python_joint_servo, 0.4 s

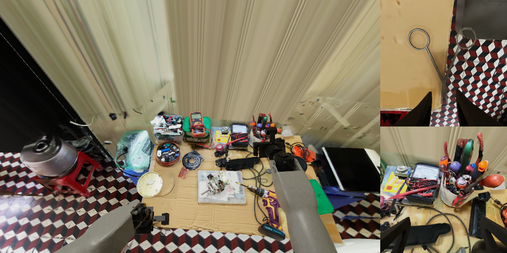R joints 5 -8 0 98 -1 -40 0, 606 -285 227, 80 -7 -60, 1 -99 13, 89. L joints -5 49 -43 -100 -34 37 57, 287 269 40, -4 -1 -100, -100 -4 4, 30. Torso joints -275. Base. Camera 159 63 936, 62 1 -79, 0 -100 -2
right.servo_j([0.085, -0.148, -0.002, 1.711, -0.018, -0.698, 0.000])
right.gripper.move(0.089)
left.servo_j([-0.093, 0.859, -0.752, -1.746, -0.597, 0.642, 0.998])
left.gripper.move(0.030)
torso.move(-0.275)
base.move(0.000, 0.000, 0.000)

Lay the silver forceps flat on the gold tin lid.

left.servo_j([-0.091, 0.836, -0.760, -1.702, -0.601, 0.619, 0.979])
